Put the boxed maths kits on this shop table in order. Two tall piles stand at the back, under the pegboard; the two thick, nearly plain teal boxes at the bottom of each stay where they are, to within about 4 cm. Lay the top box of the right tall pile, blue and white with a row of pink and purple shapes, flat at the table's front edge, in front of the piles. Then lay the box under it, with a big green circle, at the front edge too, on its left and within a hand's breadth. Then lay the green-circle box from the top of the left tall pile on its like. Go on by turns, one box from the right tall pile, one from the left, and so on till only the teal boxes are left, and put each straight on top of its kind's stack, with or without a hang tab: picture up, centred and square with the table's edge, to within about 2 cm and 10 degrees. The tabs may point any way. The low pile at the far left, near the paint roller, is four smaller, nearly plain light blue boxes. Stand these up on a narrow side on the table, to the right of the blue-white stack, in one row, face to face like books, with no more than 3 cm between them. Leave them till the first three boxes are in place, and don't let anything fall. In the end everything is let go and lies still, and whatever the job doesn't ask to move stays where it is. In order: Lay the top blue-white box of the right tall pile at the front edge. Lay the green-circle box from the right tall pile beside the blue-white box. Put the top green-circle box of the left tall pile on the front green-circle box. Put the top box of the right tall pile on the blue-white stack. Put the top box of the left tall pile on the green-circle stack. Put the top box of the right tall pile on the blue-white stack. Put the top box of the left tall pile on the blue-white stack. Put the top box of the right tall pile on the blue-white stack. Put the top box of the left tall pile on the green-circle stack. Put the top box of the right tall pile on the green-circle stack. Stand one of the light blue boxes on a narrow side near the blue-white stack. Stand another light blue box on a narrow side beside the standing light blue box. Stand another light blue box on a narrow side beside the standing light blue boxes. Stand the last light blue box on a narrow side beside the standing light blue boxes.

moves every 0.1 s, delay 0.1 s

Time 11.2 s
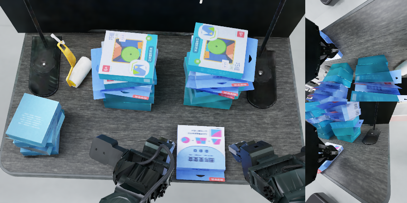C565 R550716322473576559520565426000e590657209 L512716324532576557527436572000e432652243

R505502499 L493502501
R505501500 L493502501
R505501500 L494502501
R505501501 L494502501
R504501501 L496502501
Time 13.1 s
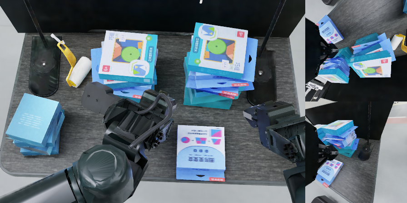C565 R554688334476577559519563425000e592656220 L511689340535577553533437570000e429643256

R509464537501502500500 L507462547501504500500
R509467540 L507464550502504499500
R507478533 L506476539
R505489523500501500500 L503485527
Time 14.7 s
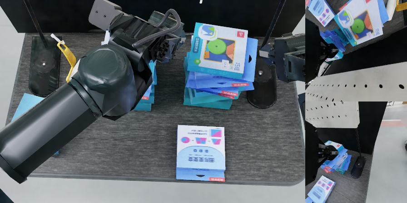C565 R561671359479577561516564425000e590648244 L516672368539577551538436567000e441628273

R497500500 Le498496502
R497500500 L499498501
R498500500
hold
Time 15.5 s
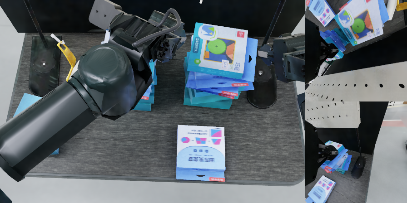C565 R561671359478577560516564425000e590648244 L516671368539576551538436567000e441627274

R495505506 L500506505
R491511512 L500511510
R494515509 L504516507
R500517505 L509517503
R502517502 L508517499
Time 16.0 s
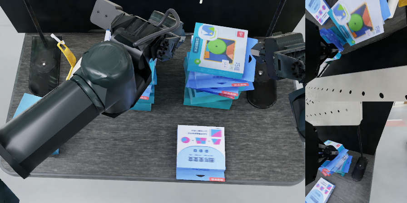C565 R558675363478576561516564425000e588648246 L517676372539576552538435566000e444627275

R499516500 L505516498
R496510500 L505511498
R493506500 L509506497
R493502501 L510502498e504495503
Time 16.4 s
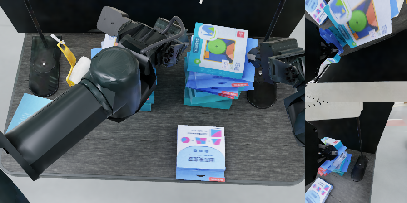C565 R557680363478577560516564425000e587648246 L519680371539576552538436567000e447627274

R494500502e502497503 L508501498e503494504
R495497501e505497503 L506497498
R496493500 L506494497
R496484500 L506484497
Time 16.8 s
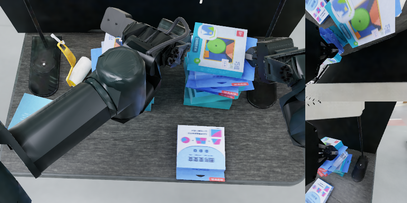C565 R556680364479577560516564424000e587647247 L520681371538577552538436567000e448626275

R497476500 L506476498
R497482501 L506482499
R498492501 L506492498
R497498500 L506499497
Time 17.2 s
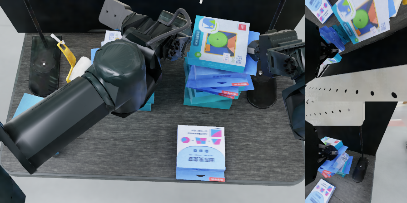C565 R556674364479577560516564425000e588647248 L520675371538577552538436567000e446624276

R497499500 L506499497
R498499500 L506499497
R498499500 L506499497
R498499500 L506499497
R498499500 L506499497
R498499500 L505500498
L505500498
L505499498
R498499500 L504499498
R498499500 L504499498
R498499500 L504499498
L504499498
L504499498
R498499500 L504499498
L504499498
R489497489 L495498487
R479496477 L485496475
R477498477 L484498476
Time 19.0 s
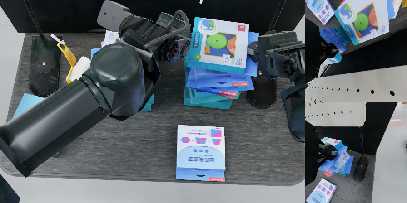C565 R554673361480577561516564425000e588648246 L519674368538576552538436567000e442626275

R477499476 L484498475
R476497473500498501500 L483496472
R474498471500497501500 L481497470500499500500
R475499471500497500500e503506485 L481498469
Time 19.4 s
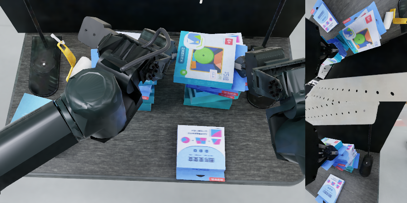C565 R546672351478576561516564425000e586652240 L511672358538577552537436567000e430629269

R475500470e505505485 L482498468500499499500
R476500470500497500500 L483498469
R476502470500496500500 L483501469500499500500
R476504470500496500500 L482503468
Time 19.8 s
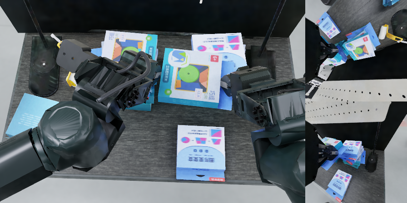C565 R538670340477576561517565426000e587654234 L502671346537576553535436568000e418632262

R476506470499497500500 L482505468500499500500
R475510472499497500500 L481509470e481509475
R475514474499496500500e500504487 L481513472500499500500e481508473
R475516474499496500500e501503488 L481515472499498500500
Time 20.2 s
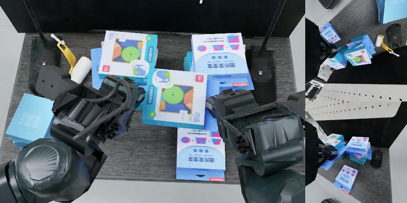C565 R529673329475576560520564426000e585657227 L494673334535576555534435568000e410634253

R476520479500497500500 L482519476
R475525482500497500500 L481525480499499500500
R476528483499497500500 L482527482499498500500
R478530489499497500500 L484529486
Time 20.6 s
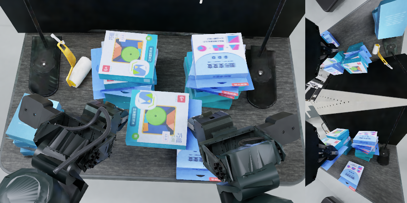C565 R521681322474576559522565427000e584658223 L485681326533576555531436570000e403635244

R479533493499496500500e495502498 L484532490499499500500
R479534494499496500500e495501500 L485533492
R481534496499497500500 L486533496500499500500
R481534499 L486533499e501508488
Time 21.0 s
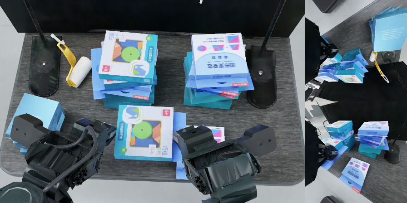C565 R514693321472576558524565428000e581659222 L479694324532576556529435571000e400636238

R481534500499497500500 L487534499499499500500
R483534502499497499500 L488534501
R484534503 L489534503
R484530503500498500500e493498513 L490530503
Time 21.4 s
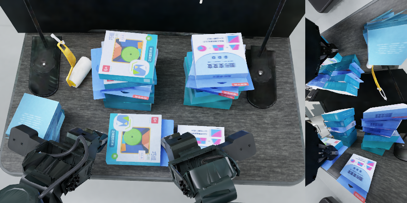C565 R508707323471576558525564428000e576660223 L473707325532576557528436571000e401638235

R486529503e494497514 L491529503500499500500
R488529505 L493529504
R491524502 L496524501
R495517499 L500517499
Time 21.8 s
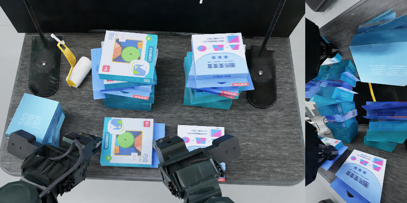C565 R504718325470576558526564428000e572659228 L468719327531576557527435571000e403640235

R497511498 L503511499
R497509498e504497508 L503509499
R500505498e509497508 L499505499
R504501499 L497502499
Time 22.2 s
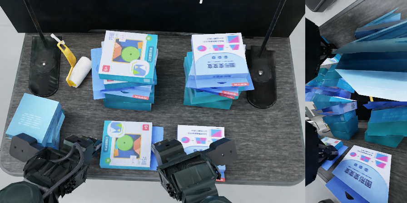C565 R503723325470576557525564428000e572659229 L468723327531576557527436572000e405641236

R506498499 L492499500
R508497499 L488498501
R509484499 L487483502
R510472499 L487470502
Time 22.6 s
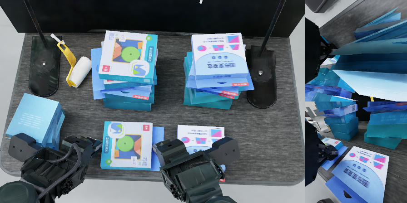C565 R504721324469576557527564428000e575658230 L468721326533576556527436571000e403640235

R508479503e512497503 L488479504e491494494
R507496502e507498503 L490494503e498500496
R506503501 L492503500
R505502501 L493502501
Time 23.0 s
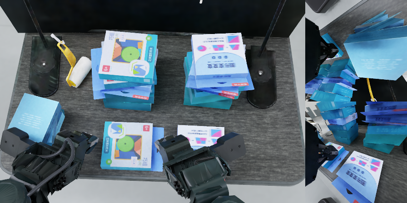C565 R506714324468576557526565428000e578658230 L466715326533576556527435571000e400638234

R505502501 L493501502
R505502501 L493501502
R504502501 L494501502
R503502500 L495501501
R502501500 L497501501
